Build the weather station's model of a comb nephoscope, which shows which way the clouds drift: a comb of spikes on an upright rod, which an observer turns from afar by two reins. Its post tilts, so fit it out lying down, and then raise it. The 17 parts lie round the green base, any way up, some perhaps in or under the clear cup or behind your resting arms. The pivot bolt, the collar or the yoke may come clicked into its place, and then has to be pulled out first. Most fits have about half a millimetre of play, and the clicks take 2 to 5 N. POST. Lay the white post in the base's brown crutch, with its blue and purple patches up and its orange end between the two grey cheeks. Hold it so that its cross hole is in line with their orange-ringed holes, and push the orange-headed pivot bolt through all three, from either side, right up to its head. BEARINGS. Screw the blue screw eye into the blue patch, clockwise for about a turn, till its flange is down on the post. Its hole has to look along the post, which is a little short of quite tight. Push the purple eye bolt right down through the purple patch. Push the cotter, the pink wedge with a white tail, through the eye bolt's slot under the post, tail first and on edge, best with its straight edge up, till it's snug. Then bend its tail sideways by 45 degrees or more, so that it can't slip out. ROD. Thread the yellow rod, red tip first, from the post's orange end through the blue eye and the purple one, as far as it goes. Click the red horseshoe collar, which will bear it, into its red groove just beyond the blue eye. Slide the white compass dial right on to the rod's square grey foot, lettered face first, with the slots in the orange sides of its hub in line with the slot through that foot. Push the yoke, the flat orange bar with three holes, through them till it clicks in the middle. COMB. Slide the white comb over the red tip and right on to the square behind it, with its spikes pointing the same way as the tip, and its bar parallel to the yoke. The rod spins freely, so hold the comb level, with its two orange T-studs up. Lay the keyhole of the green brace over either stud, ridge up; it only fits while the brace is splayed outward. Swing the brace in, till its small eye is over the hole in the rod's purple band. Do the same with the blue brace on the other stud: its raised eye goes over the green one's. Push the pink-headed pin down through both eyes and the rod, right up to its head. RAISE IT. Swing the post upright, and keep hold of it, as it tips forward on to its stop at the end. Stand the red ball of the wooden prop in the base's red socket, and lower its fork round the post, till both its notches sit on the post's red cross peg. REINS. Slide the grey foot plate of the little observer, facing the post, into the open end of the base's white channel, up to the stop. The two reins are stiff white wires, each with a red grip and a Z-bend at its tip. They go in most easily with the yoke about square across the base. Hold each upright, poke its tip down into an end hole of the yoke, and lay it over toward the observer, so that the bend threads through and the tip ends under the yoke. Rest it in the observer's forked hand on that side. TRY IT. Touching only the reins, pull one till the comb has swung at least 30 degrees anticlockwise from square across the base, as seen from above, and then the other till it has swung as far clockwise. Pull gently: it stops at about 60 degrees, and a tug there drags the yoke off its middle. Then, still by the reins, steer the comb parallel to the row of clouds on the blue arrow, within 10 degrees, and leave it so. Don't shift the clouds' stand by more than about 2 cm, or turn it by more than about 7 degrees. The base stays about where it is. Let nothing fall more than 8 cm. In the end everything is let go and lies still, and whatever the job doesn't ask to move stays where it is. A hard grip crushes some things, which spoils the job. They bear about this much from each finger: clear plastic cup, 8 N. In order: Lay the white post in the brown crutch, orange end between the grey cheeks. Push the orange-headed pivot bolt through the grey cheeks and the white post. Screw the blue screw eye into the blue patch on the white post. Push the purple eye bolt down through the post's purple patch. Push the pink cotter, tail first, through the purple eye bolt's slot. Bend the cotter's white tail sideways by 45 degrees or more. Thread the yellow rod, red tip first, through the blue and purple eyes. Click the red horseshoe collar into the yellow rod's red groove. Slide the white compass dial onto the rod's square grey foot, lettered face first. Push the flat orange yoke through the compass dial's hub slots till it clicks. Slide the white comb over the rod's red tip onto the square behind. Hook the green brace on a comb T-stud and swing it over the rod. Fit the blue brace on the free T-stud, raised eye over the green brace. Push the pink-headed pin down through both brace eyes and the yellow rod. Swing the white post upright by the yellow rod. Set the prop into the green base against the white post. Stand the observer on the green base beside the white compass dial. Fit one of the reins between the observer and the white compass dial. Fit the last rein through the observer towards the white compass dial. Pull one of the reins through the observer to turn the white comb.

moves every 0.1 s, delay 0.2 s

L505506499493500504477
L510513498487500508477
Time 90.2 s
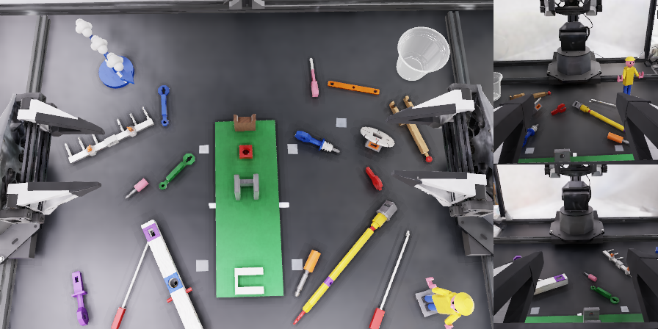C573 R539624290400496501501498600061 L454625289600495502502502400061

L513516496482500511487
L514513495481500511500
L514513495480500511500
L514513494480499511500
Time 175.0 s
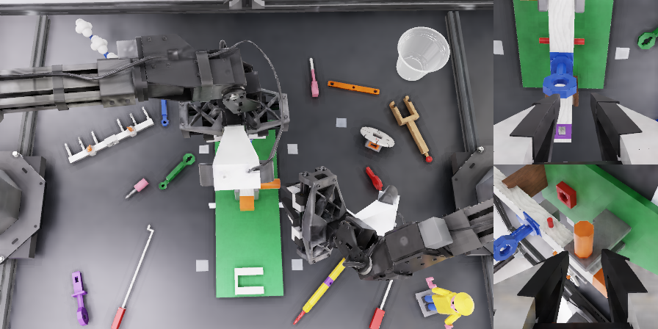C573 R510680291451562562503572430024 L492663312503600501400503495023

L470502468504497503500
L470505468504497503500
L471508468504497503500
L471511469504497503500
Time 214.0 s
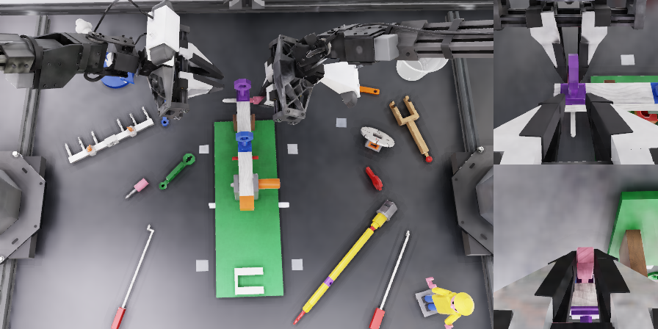C573 R502690339451587498504500400010 L485671337588548504504502400011

L493526494498500505500
L494523494498500505500
L494521493498500504500
L496518493499500504500
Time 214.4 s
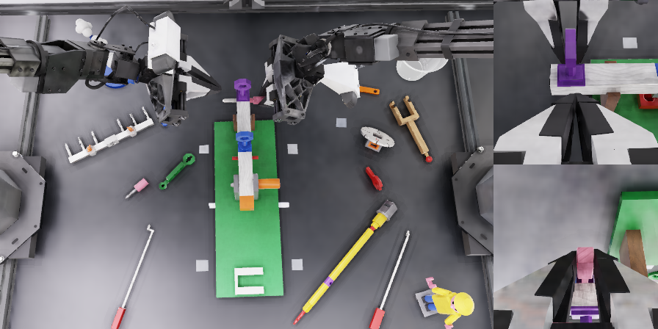C573 R502690339451587498504500400010 L483678336586551504504501400000

L497516493499500503500
L497515493498500503500
L497515494498500503500
L496514494499501503500
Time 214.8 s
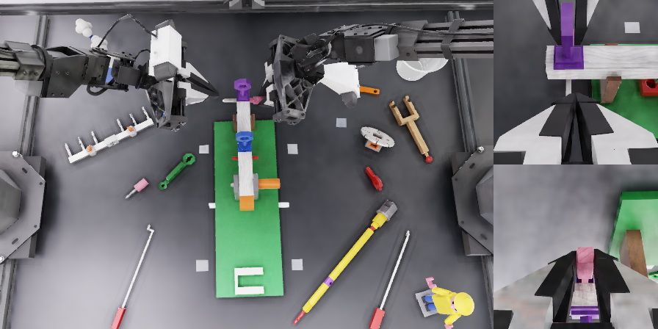C573 R502690339451587498504500400010 L482682336584553505505501400000

L496514493499501503500
L498510494
L498508494
L499507495
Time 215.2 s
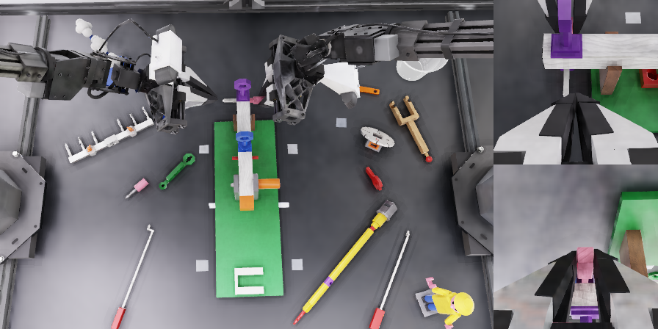C573 R502690339451587498504500400010 L481684335584555505505501400000

L499507495
L499506494
L499505494
L499504496
L499503498
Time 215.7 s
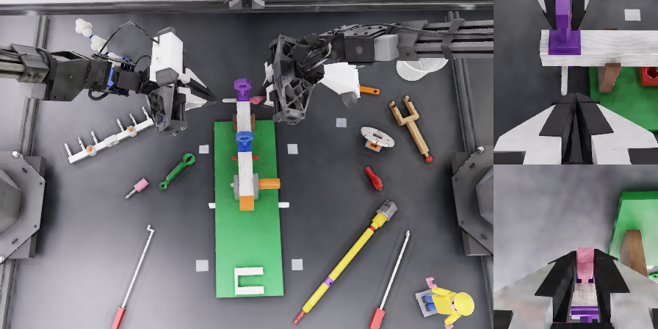C573 R502690339451587498504500400010 L481685334583555504505501400000

L499502499
hold
hold
hold
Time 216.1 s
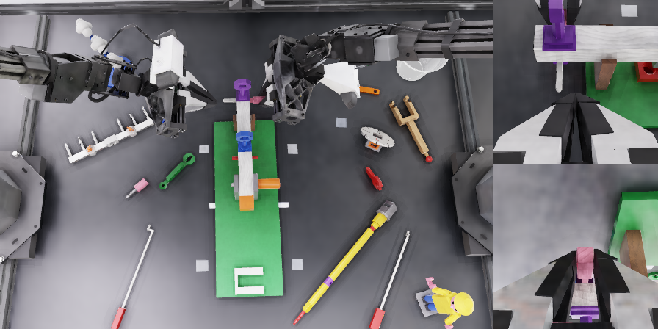C573 R502690339451587498504500400010 L481686334583556504505500400000

L508505500
L515510501
L518510501
L519507502
L512502508
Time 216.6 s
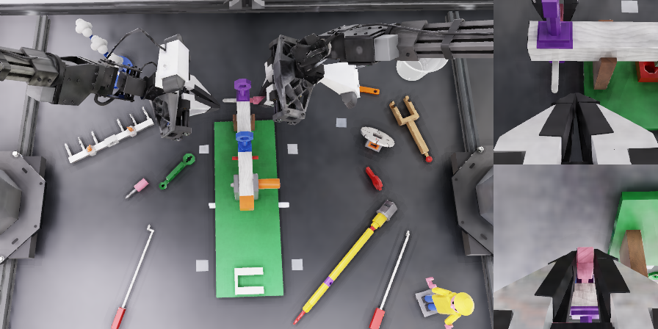C573 R502690339451587498504500400010 L483689333582557503504500400000

L506498513
L503496517
L502496519
L503496521
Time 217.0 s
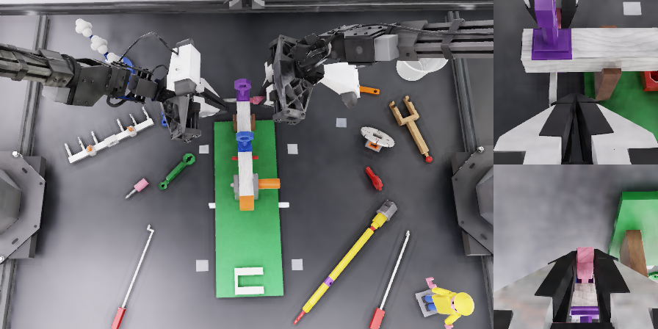C573 R502690339451587498504500400010 L486692334582557502503500400000

L505495521
L506495521
L507494520
L506494520
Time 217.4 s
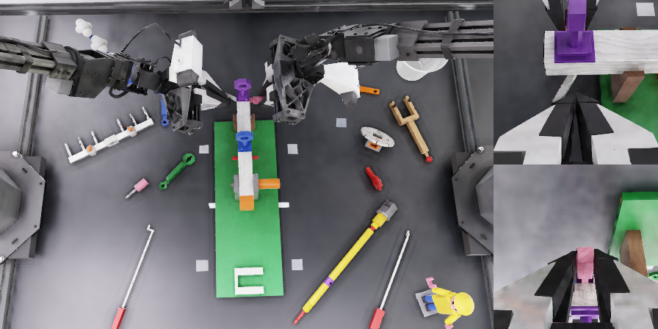C573 R502690339451587498504500400010 L487692337582557502502500400000

L505494521
L503494520
L501493519
L499492514
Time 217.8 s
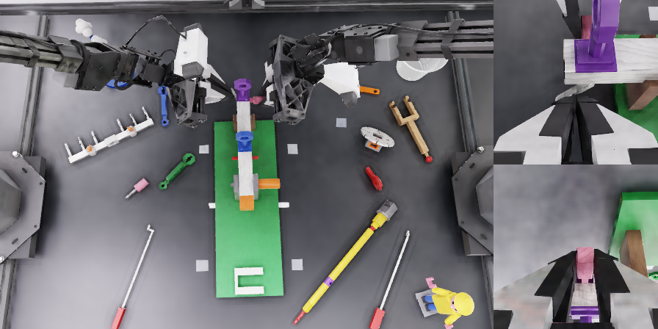C573 R502690339451587498504500400010 L488692341582558502502500400000

L498491509
L497490508
L495489506
L493487505
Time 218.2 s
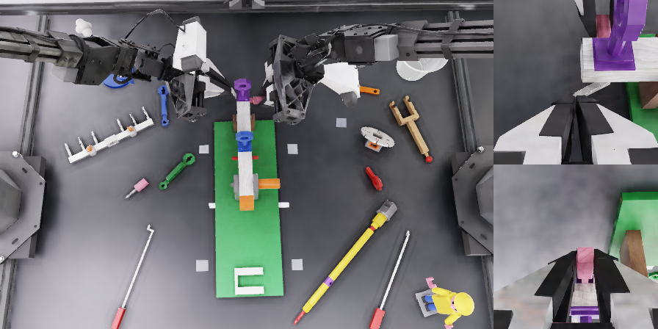C573 R502690339451587498504500400010 L488692343582558502503500400000

L491485505
L485480503
L479477502
L484481504
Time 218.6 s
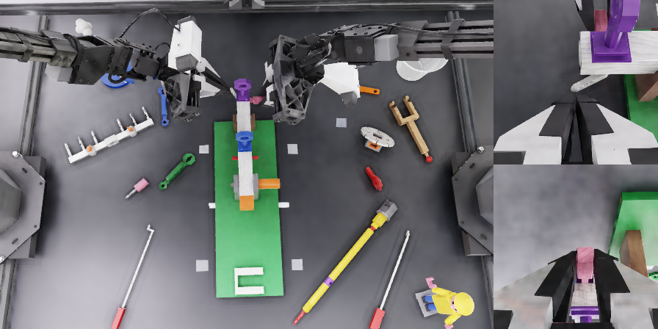C573 R502690339451587498504500400010 L485691343582558502503500400000

L492487505
L497491505
L499493504
L499492505
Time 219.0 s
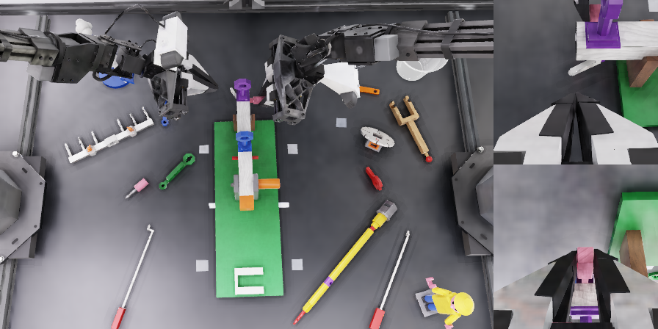C573 R502690339451587498504500400010 L481688342582557502503500400000

L499492505
L499493504
L499496503
L500498501
